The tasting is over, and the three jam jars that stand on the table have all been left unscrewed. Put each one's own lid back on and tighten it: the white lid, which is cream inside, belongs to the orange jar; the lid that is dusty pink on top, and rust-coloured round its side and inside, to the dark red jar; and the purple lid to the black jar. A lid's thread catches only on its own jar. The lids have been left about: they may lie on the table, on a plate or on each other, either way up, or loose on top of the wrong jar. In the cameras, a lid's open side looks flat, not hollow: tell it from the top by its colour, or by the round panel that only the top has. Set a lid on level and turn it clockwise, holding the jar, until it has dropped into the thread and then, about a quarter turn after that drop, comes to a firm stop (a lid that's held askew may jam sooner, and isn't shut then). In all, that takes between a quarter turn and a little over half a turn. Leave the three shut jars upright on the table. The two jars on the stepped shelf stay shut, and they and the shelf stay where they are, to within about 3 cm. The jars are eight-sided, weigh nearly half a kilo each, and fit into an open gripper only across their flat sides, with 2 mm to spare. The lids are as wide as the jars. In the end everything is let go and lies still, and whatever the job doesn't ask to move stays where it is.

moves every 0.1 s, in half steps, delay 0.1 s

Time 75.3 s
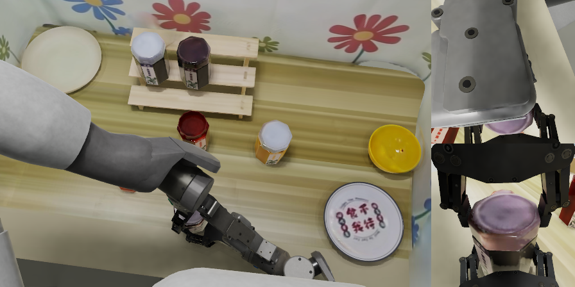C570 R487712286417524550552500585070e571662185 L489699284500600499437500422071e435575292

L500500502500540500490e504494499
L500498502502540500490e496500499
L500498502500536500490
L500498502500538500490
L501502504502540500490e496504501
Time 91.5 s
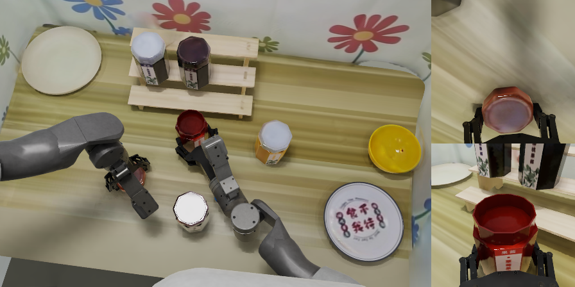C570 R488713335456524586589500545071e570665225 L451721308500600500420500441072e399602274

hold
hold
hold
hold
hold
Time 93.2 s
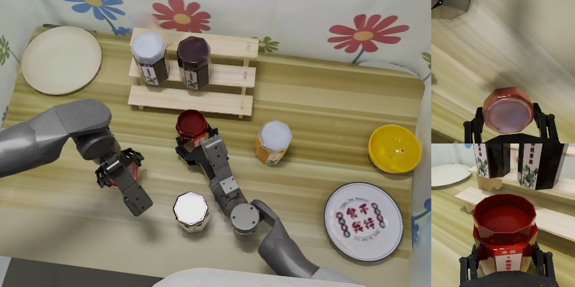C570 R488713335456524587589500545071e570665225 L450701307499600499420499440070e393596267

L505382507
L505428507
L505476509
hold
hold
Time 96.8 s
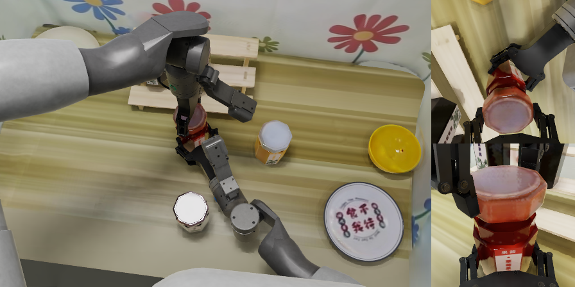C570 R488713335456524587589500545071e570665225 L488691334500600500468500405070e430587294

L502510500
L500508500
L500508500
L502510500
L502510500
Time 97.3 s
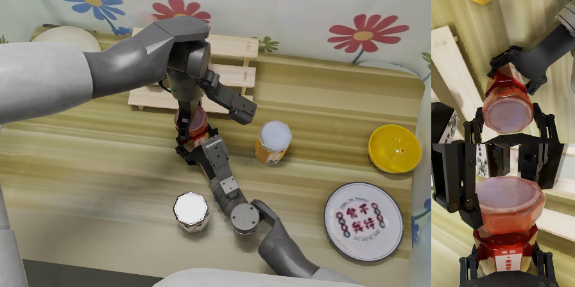C570 R488713335456524587589500545071e570665225 L489694333500600499468500405070e431589294

L500506502
L500506502
L500508502
L500508500
L500508502
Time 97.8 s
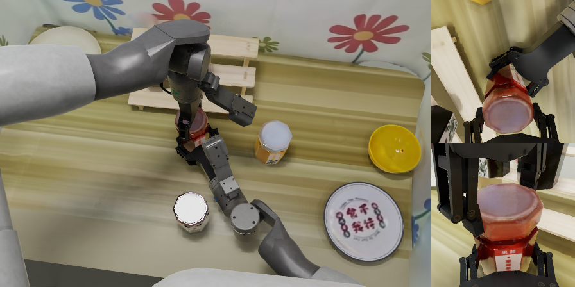C570 R488713335456524587589500545071e570665225 L489696333500600499468499405070e431590295

L500508502
L500506500
L500506500
L500508502
L500510500
L500500500
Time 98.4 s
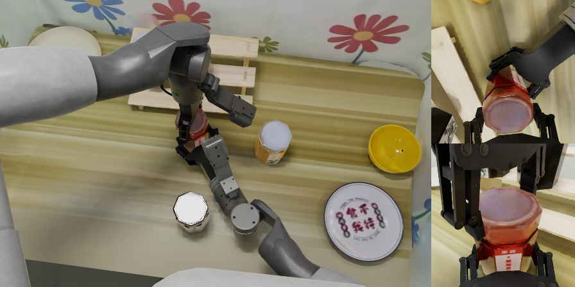C570 R488713335456524587589500545071e570665225 L489697333500600499468499405070e432591295

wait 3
L500502500500516500490
L500500500500534500490
L500500500500540500490
L500498500500540500490
L500498500500540500490
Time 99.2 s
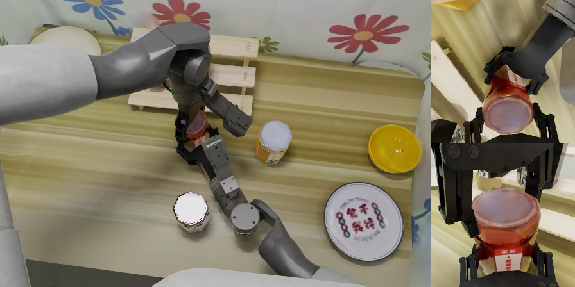C570 R488713335457524587589500545071e570665225 L489697333500600499444499417070e432589295

L500502502502540500490
L500506502502540500490
L500506502500540500490
L500504502500540500490
L500500502502540500490
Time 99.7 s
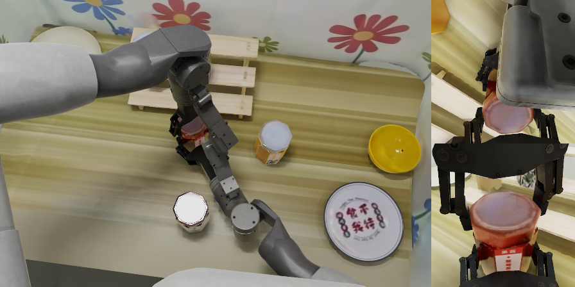C570 R488713335457524587589500545071e570665225 L489699333500600499418499443070e433588295

L500498502502540500490
L500498502500540500490e494508499
L500498502500540500490e492512499
L502502502500538498490
L502506502500538500490
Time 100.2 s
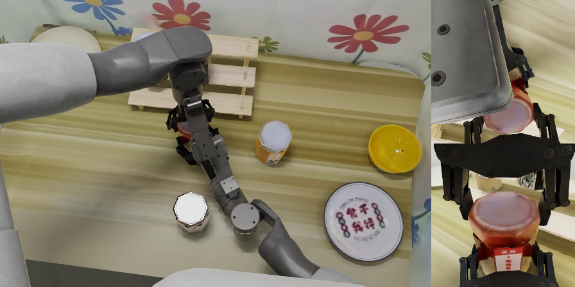C570 R488713335457524587589500545071e570665225 L488699333499600499403499478070e433588295

L502504502502538500490
L502502502502540500490
L503508504502562500490
L502506502500546498490e496514501
L502502502500538498490e492514499
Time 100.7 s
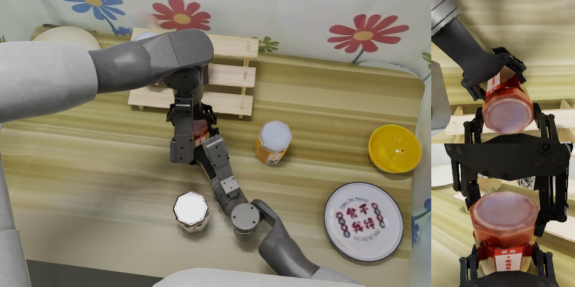C570 R488713335457524587589500545071e570665225 L488699333499600499400499505070e433588295

L503508504500562498490e492520501
L504506501500544498490
L502502502500538498490
L505506503502560498490e500510500
L504508501500544498490
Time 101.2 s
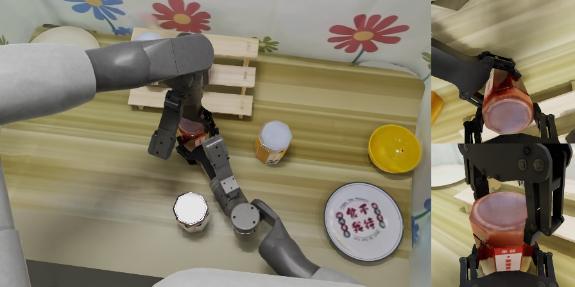C570 R488713335457524587590500544071e570665225 L488699333499600500412499548070e432590295

L502508500500542500490
L504506499500540498490
R497500496 L502500500500538498490
R497500496 L502498498500538500490e512478502
R497500496 L500500500500500500490
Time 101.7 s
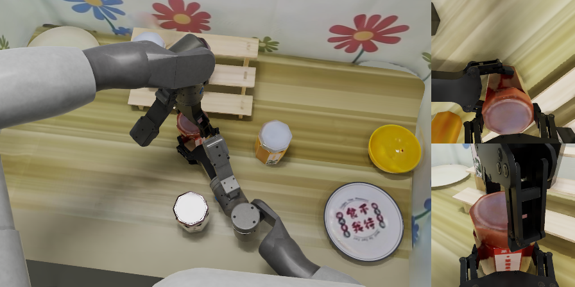C570 R489713335457524587590500544070e570665225 L488699334500600500436500577070e432592295

R497500496 L500500500500500500490
L500500502500510500490
L502498500
hold
hold
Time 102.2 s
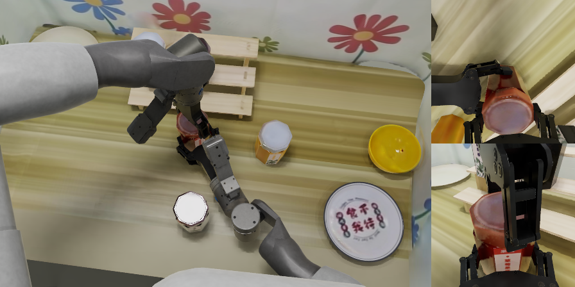C570 R488713335457524587589500545070e570665225 L488699333499600499436500577070e433590295

L502498500502512498490
L502498500502524498490
L502498500500528500490e516478502
L500500500500500500490
L500500500500500500490
L502500502500506498490
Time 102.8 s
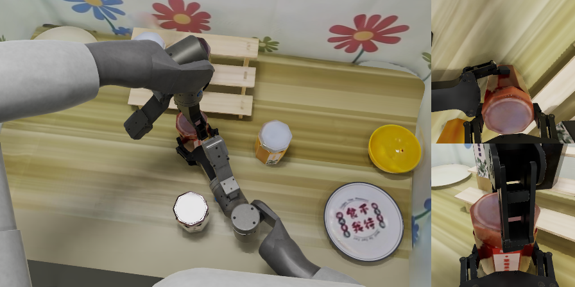C570 R488713335456524587589500545070e570665225 L488699333500600500446500584070e434588295

hold
hold
hold
R500500502500500500514 L502500502500500500514
hold
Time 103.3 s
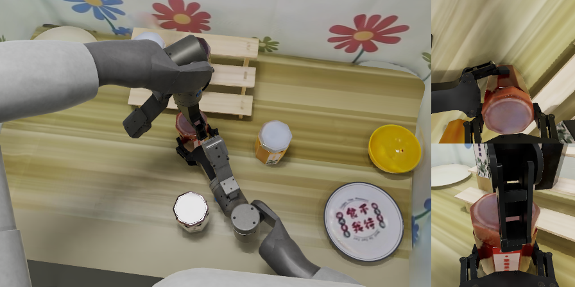C570 R488713335456524587589500545070e570665225 L488699333500600499446500584071e434588295

hold
R504504501
R504504501
R504504501
R502502502 L500500500500482500500
R502502502 L500500500500464500500
R513470478 L496464499500476500500
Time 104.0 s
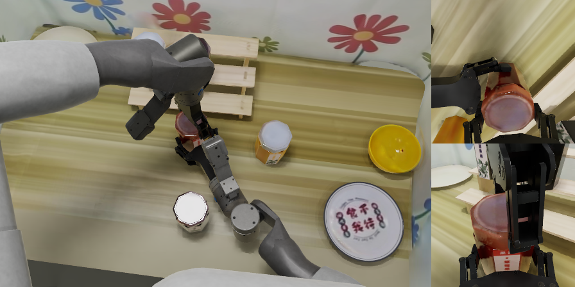C570 R488712335456524587589500545071e571665224 L489699334500600500439500579071e434587295

R524438456 L496428499e492442489
R532418439 L501400504e496422482
R533414433 L497394506
R522446457 L499436504
R510484483 L499478504
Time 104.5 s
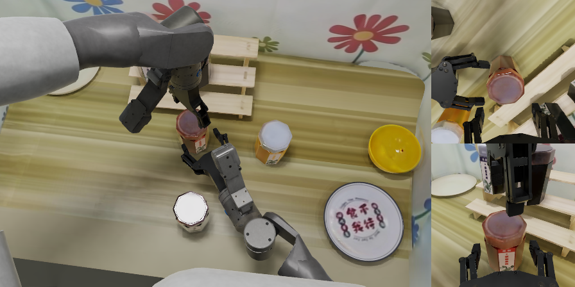C570 R493694323456523587589500546071e582665215 L489680334501600500434501575071e432577292

R506504497
R506504499
R504504499
R504504497
R504504497
hold
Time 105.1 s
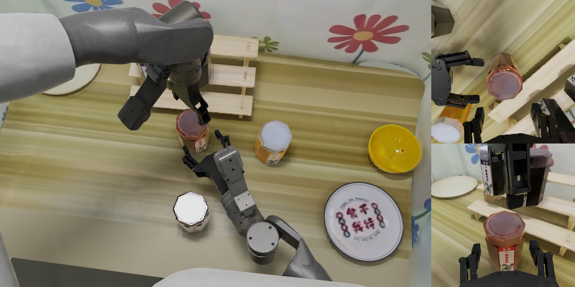C570 R494695323456524587589500545071e584664214 L489680333501600500434501575071e431576291

hold
hold
hold
hold
hold
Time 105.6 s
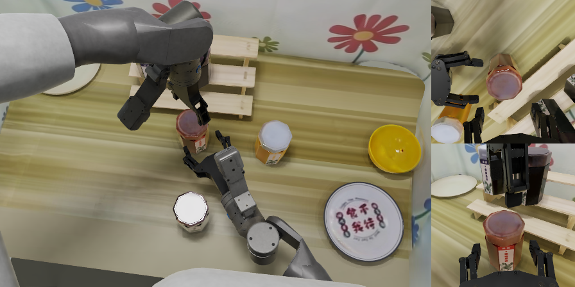C570 R494695323456524587589500545071e584664214 L488680333501600500434500575071e431576291

hold
hold
hold
hold
hold
